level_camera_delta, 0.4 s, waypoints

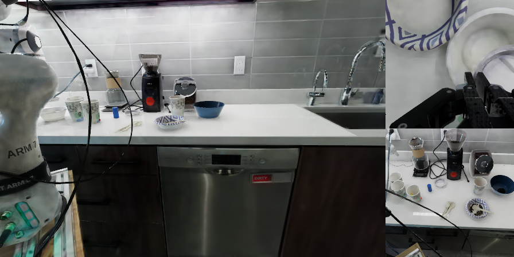R -783 175 982, -1 100 -1, -8 0 100, 11. Camera 301, -1 34 94, 100 2 0

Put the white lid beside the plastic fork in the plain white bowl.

R493499509501501500489
